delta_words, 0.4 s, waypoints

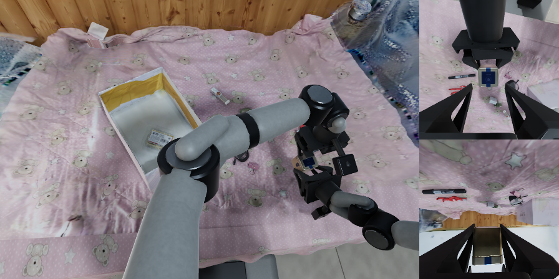R 316 743 274, -29 54 79, -94 -1 -34, 47. L 310 661 290, 3 99 -13, -96 -1 -29, 63. Camera 856, 5 90 44, 100 -6 0

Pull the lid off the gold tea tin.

R close 13 L right 1 down 31 near 6 tipnear 1 open 1
